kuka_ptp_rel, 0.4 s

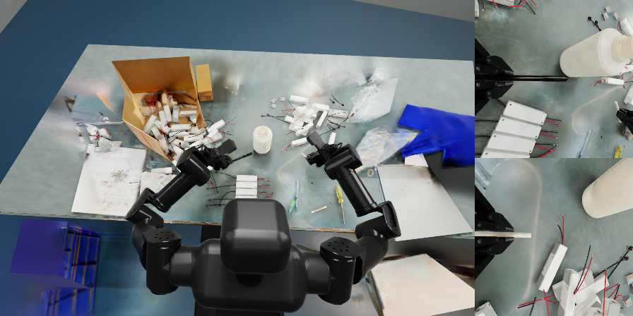R joints -29 -48 38 -95 -15 61 44, 499 -306 68, 27 29 -92, 73 -68 0, 7. L joints -23 34 -39 -115 3 69 -48, 448 90 102, 24 -50 -83, -91 -42 -1, 10. Camera 37 37 1213, 36 1 -93, 5 -100 1

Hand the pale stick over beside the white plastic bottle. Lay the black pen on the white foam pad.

R: PTP_REL {A1 1.56, A2 3.50, A3 -1.43, A4 -6.15, A5 -1.10, A6 7.98, A7 -4.97}
R: GRIP(0.0)
L: PTP_REL {A1 18.10, A2 -2.66, A3 17.62, A4 -13.54, A5 0.04, A6 8.17, A7 9.96}
L: GRIP(0.0)
